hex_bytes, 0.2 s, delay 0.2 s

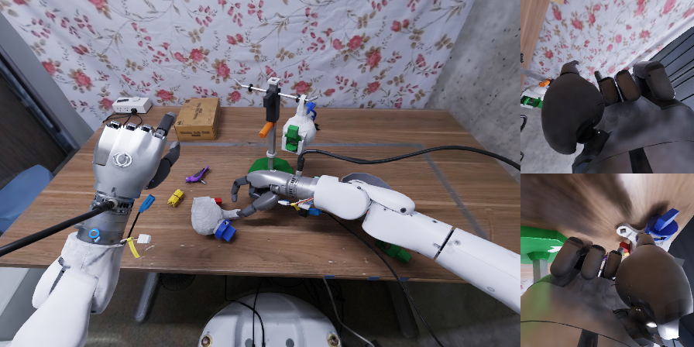R -64 491 348, -62 75 -21, 34 3 -94, 35, tips -42 -138 236, -40 -183 236, -13 -138 139, 5 -143 129, 24 -148 124. L -181 272 369, -2 32 95, 1 -95 32, 35, tips -58 145 226, -56 189 226, -25 148 130, -6 152 122, 12 163 111. Camera 538, -1 73 69, 100 1 0

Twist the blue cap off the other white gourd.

7F67FF8547E97FB7F5A518008008008008008008008008008008008008008008008008008008008008009CB800800800800800800800800800800800800800800800
